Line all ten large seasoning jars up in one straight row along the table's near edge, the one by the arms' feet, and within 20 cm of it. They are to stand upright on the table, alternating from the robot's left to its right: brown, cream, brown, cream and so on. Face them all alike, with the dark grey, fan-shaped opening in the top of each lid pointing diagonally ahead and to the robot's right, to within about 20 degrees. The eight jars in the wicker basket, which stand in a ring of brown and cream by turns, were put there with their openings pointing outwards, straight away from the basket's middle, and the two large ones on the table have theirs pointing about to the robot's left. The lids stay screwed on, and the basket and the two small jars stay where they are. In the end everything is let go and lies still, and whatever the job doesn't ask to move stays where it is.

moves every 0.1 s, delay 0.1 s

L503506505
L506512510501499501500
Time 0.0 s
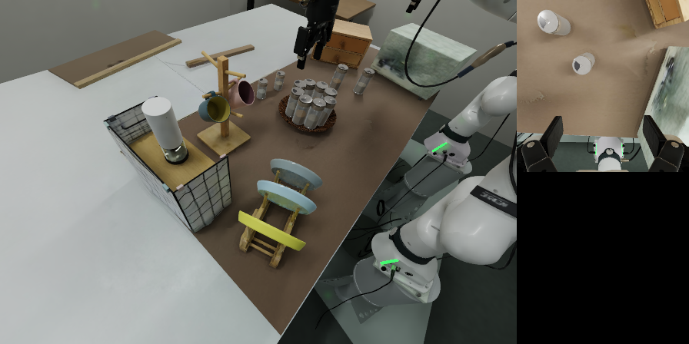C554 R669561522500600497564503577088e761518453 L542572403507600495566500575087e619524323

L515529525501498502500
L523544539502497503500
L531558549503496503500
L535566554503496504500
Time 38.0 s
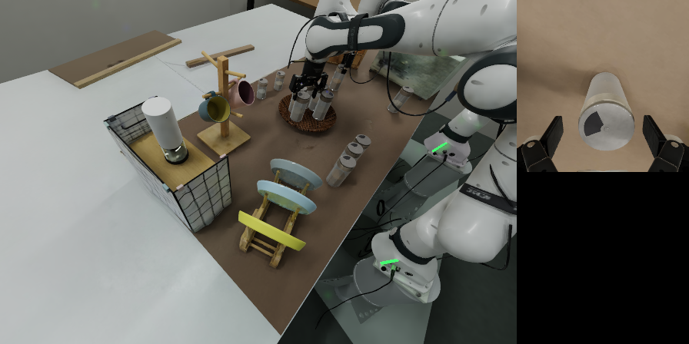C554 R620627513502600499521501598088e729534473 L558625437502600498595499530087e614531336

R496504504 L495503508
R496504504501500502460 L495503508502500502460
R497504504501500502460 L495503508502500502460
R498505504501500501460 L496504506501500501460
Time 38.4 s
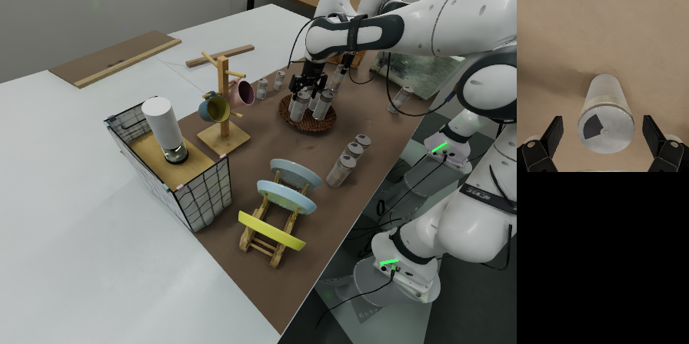C554 R620627513501600499521501598073e729535473 L557625438500600500595500530070e614531336

R499504503501500501460 L498504504500500500460
R499503501500500500460 L498503503500500500460
R500503500500500500460 L498503503500500500460
R500503500500500500460 L498503503500500500460
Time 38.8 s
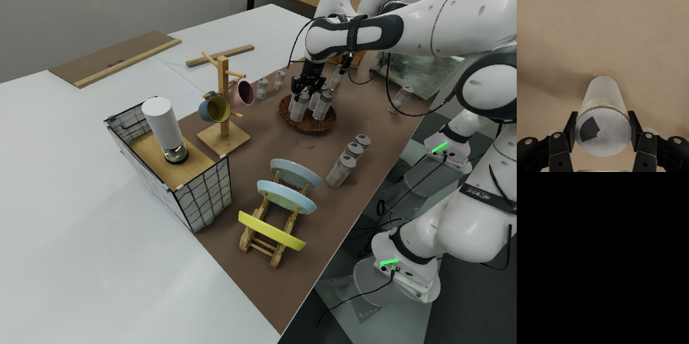C554 R619628514500600499522500598058e729535473 L557625438500600500595500530057e614531336

R500503500 L498503503
R500503500 L498503502
R500503500 L499503502
R500503500 L499503502
R502494499 L499494501
R504484497 L500486500
R517475487500506500490 L508467495500501500490
R529467477500513500490 L516448489500502500490
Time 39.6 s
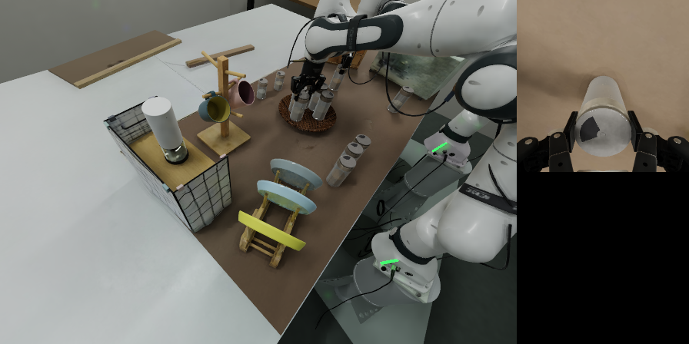C554 R620627514500600500523500597058e731533471 L556624439500600500595500530057e615530336

R543467466500531500490 L540449473500514500490
R552470457499547500490 L562457457500526499490
R558477453499560501490 L582472444499543499490
R560482453500567501490 L592485434499556498490
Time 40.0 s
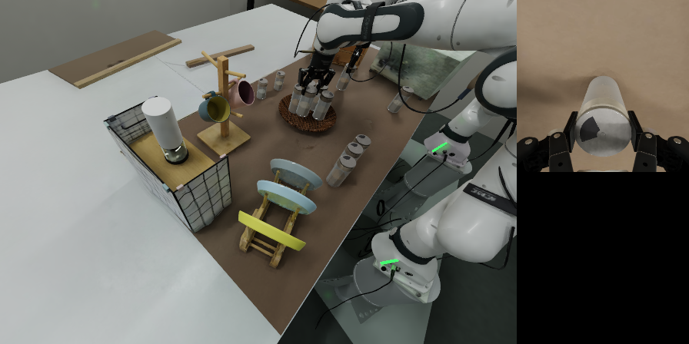C554 R630622505501600500558499581058e739527464 L567615435499600500600501510057e622526329

R561486453500571502490 L594493431500563499490
R560487453500572502490 L592497431501567499490
R559487454500573502490 L589499430502564500490
R558487454500573502490 L586499430503561500490
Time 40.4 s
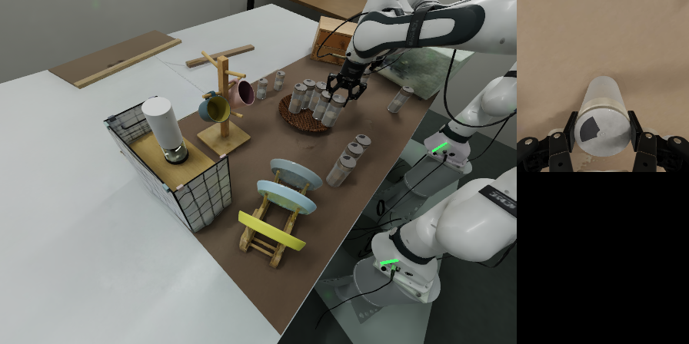C554 R646621493502600500598498521058e753520452 L594616420501600497585497447057e637519314

R557487454500574503490 L580504431503547501490
R556487454500574503490 L575508432503534501490
R556488453501572503490 L552515444503520501490
R555488454501571502490 L531521455504511501490
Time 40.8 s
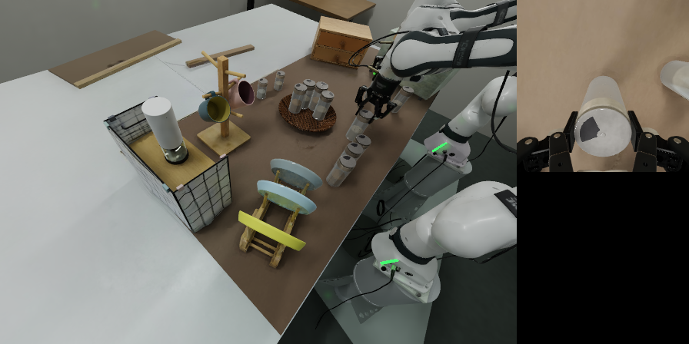C554 R661620481502600500585498448058e767518440 L617619404500600497557497418057e649517299

R555491455501558502490 L512519469503505500490
R556494456500546502490 L503516479503503500490
R550503463500529501490 L502510488502502499490
R542512469500516501490 L502505492502502499490
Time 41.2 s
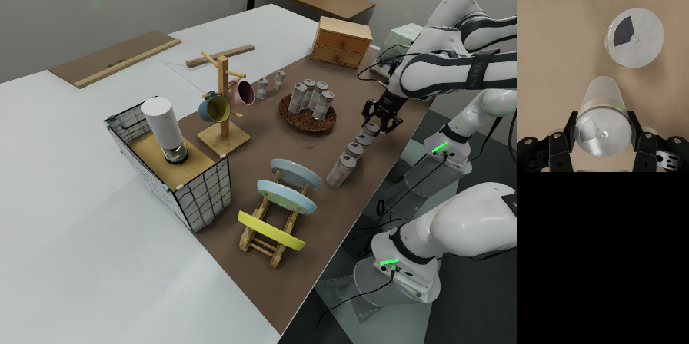C554 R675621470501600501548500412058e781520427 L619626398499600498554499416057e653518292

R528514478500508501490 L503501494502502499490
R514514485499504501490 L503500494
R503509490499503502490 L503501494
R497505492498502502490 L503502493
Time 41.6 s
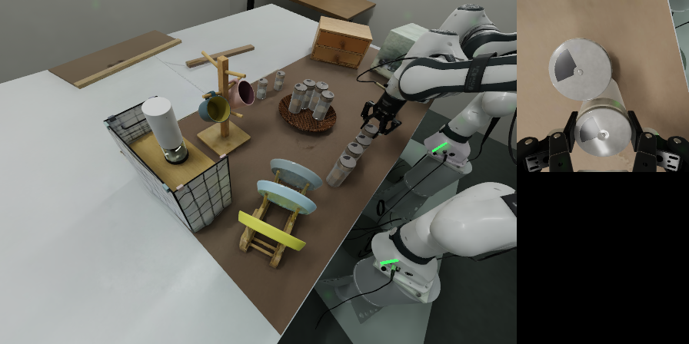C554 R683627466501600502543501410058e788523421 L619627398499600499554500416057e653518292

R495501492 L503502493
R495501492 L503502492
R495501492 L504502492
R496502491 L504502492
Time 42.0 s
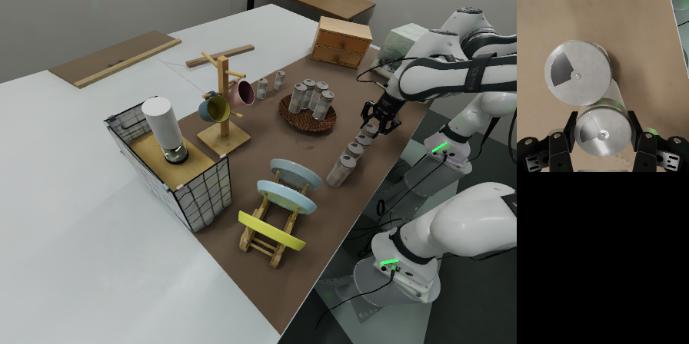C554 R683627467500600502543502410058e788523421 L619627398499600499554500416057e654518292

R496502491 L504502492
R496502491 L503502492
R496502491 L502502493
R497502491 L501502494
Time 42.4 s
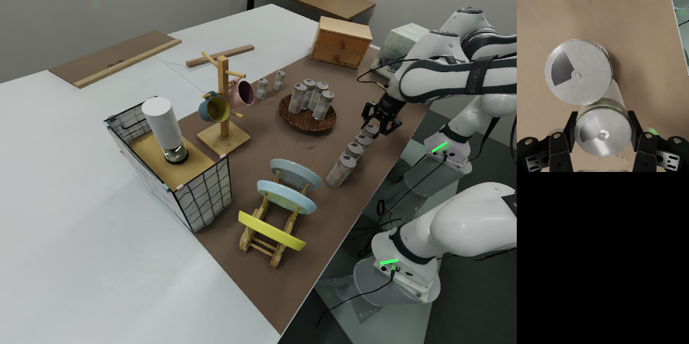C554 R683627466500600502543502410058e788523421 L620627398500600500553500415057e654519291

R498502492 L501502495
R498502493 L500502496
R499502495 L500502497
R500502497 L500502497
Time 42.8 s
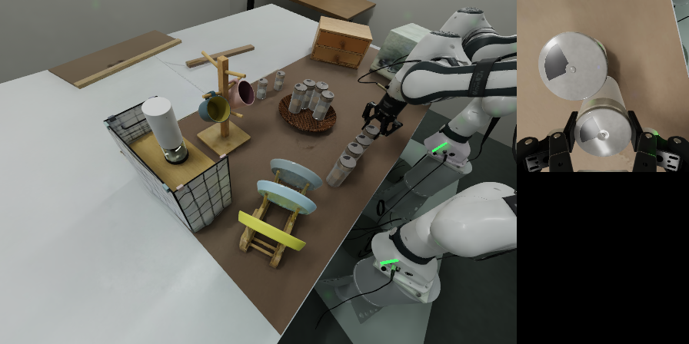C554 R682627465499600501542501409058e788523421 L620627397500600501553501415057e655519290

R501502498 L500502498
R501502498 L500502498
R501502498 L500502499
R501502498499500499530 L500502499499500500530
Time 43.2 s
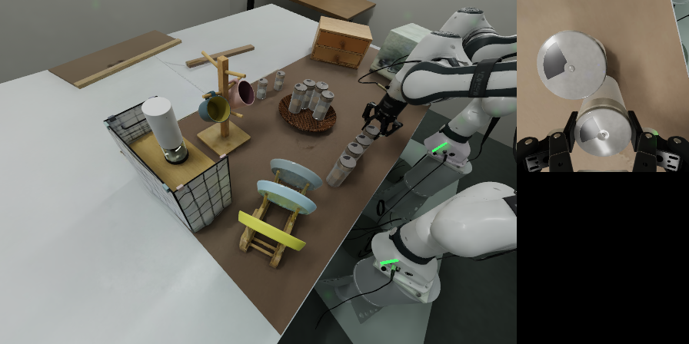C554 R682627465499600501542501409058e788523421 L620627397500600501553501415057e655519290

R501502498499500499530 L500502499499500500530
R501502498499499499530 L500502499499500500530
R501501499500499499524 L500500500500500500523
R499498501500499499512 L499496504501500500511
